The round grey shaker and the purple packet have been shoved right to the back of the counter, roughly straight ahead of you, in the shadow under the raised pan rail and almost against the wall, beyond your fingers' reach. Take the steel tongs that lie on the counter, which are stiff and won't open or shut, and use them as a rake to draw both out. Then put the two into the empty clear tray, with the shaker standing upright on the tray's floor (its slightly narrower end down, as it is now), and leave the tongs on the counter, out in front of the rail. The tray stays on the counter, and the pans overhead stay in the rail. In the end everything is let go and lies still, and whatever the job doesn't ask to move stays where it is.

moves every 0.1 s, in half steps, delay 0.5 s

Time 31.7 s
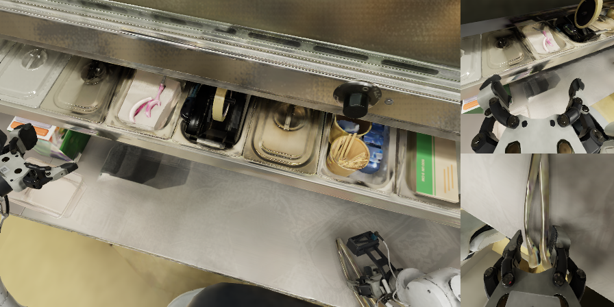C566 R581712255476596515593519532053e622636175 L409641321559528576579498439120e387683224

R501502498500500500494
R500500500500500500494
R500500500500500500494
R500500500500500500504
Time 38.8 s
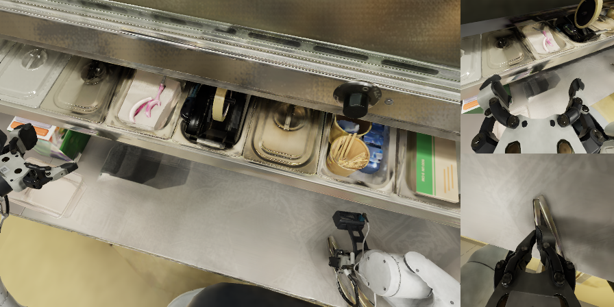C566 R566711268484596523598518494000e623631194 L409641321559528576579498439120e387683224

R494498508
R493498506502504499500
R493498506502506499500
R491500504501504502500
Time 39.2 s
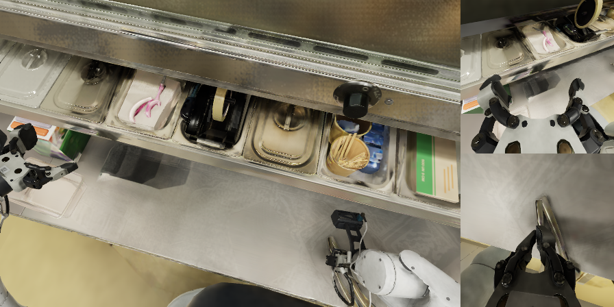C566 R565711269484596523598518491000e622629196 L409641321559528576579498439120e387683224

R491500504500504500500
R495498505500506500500e497488513
R493498506500504500500e497486513
R496498507502504499500
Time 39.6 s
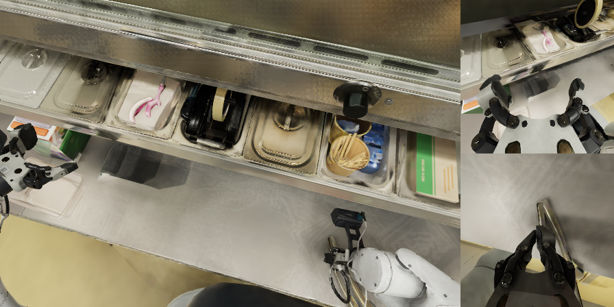C566 R564711270485596524598518487000e622629198 L409641321559528576579498439120e387683224

R496498507
R495498503500504500500
R493498506500506500500
R493498506500506500500
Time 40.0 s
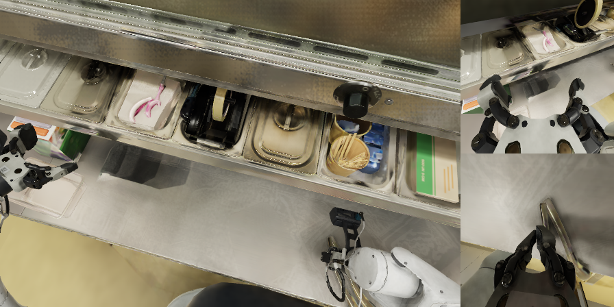C566 R562711270486596525597519484000e622628200 L409641321559528576579498439120e387683224

R493500506e495486514
R493500506500504500500e495484514
R496498507501506498500
R496498507502506499500
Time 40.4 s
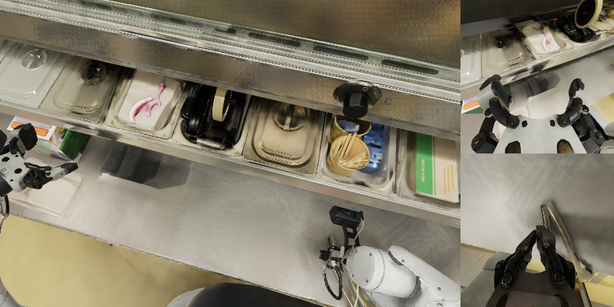C566 R561711271487596525596519480000e622628201 L409641321559528576579498439120e387683224

R493498504500504500500
R493498504
R493498506500504500500e495484514
R495498505500506500500e495480512
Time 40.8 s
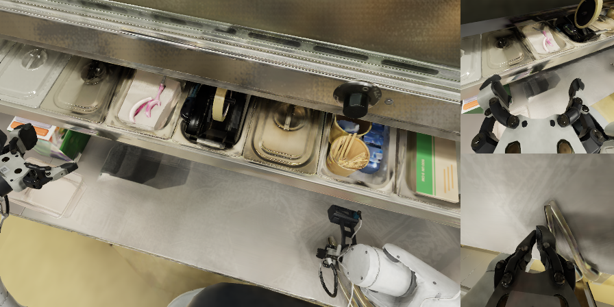C566 R560711272488596526595518477000e621626204 L409641321559528576579498439120e387683224

R498498507502506499500
R496498507
R493498506500504500500
R493498506500506500500e492480517
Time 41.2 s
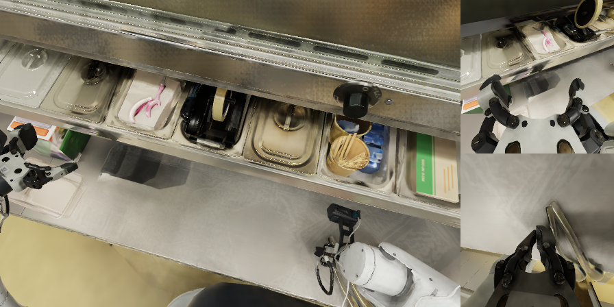C566 R559711273489596526595518474000e620626206 L409641321559528576579498439120e387683224

R493500506e492476517
R498498507501504498500
R498498507
R495498505502504499500
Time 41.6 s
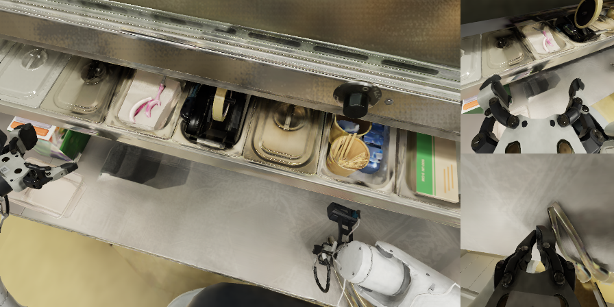C566 R558711274490596526594518470000e620624208 L409641321559528576579498439120e387683224

R495498505500506500500e490474515
R491498504500506500500e487466520
R498496509
R496498507502504499500
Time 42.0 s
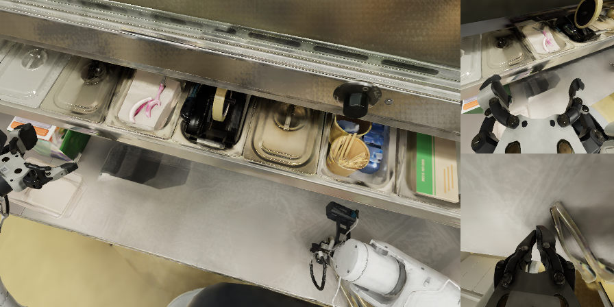C566 R557711274491596527592518467000e618622210 L409641321559528576579498439120e387683224

R495498505500506500500
R495500505500506500500e484470519
R494498508500506500500e481460522
R502496508
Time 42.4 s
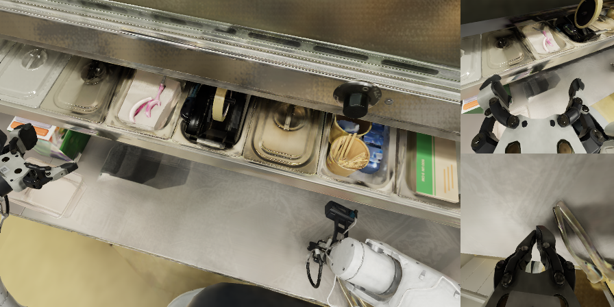C566 R555711275492596527591518463000e617619213 L409641321559528576579498439120e387683224

R498496507502502499500
R495498505502504499500
R493498506502506499500e480466518
R493500504500506500500e473456522
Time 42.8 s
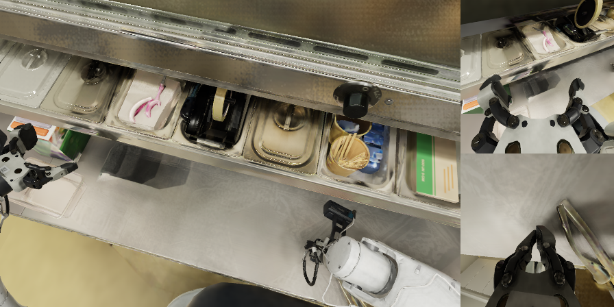C566 R554711276492596527589519459000e615617215 L409641321559528576579498439120e387683224

R500498506
R498498507501504498500
R496498507502506499500
R493498506500506500500e474466517
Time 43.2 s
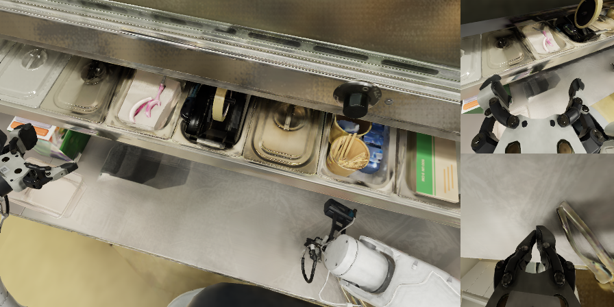C566 R553711277493596528588519456000e614614217 L409641321559528576579498439120e387683224

R495498503e470456518
R502496508501502498500
R500498508502506499500
R496498507502506499500e481480513
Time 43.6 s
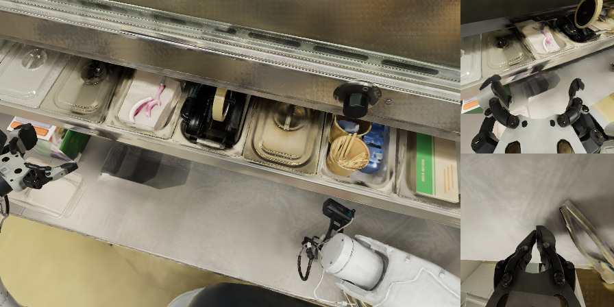C566 R552711277495596528586518453000e610608221 L409641321559528576579498439120e387683224

R493498506500504500500e475474517
R498496507501504498500
R496498509501506498500
R491498506500506500500
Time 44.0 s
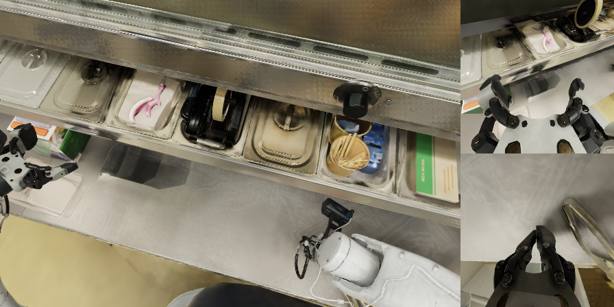C566 R551711278495596528585519450000e606604223 L409641321559528576579498439120e387683224

R493498506e482486511
R493498506500504500500e480482511
R498498507501506498500
R496498507502506499500
